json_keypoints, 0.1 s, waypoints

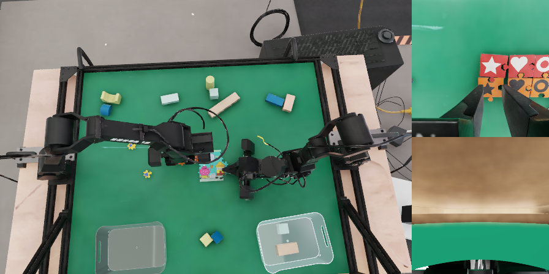R -25 -73 10, 10 90 -43, -99 12 0, 0. L 13 68 18, -1 -1 -100, 2 -100 1, 16. Camera -204 -12 971, 29 0 -96, -5 -100 -1
{"right": {"points": [-37.3, -181.0, 61.4, -14.8, -74.5, 10.0, -34.7, -72.2, 10.0]}, "left": {"points": [13.6, 69.3, 138.5, 13.3, 50.5, 18.6, 12.6, 86.3, 18.3]}}

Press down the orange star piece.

{"right": {"points": [-37.0, -182.5, 59.3, -14.3, -77.4, 5.0, -34.2, -75.1, 4.9]}, "left": {"points": [14.3, 70.2, 138.1, 13.0, 59.5, 18.2, 12.7, 79.5, 18.1]}}
